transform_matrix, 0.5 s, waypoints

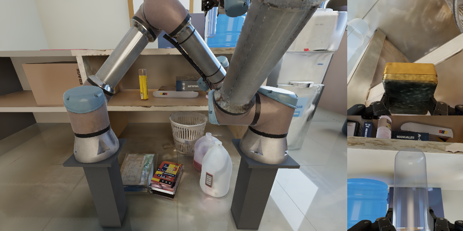R 403 -163 518, 95 9 -31, -9 100 0, 53. L 507 -348 55, 47 -42 -77, 66 75 0, 59. Camera -461 3 333, 92 3 -38, 2 -100 -1
right matrix: -0.311 -0.092 0.946 0.403 -0.024 0.996 0.089 -0.163 -0.950 0.005 -0.312 0.518; gripper: 0.053
left matrix: -0.580 0.662 0.475 0.507 0.508 0.749 -0.424 -0.348 -0.636 -0.005 -0.771 0.055; gripper: 0.059

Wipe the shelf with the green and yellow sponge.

right gripper: 0.014
left matrix: -0.570 0.669 0.478 0.531 0.514 0.744 -0.428 -0.390 -0.641 0.001 -0.767 0.054; gripper: 0.019
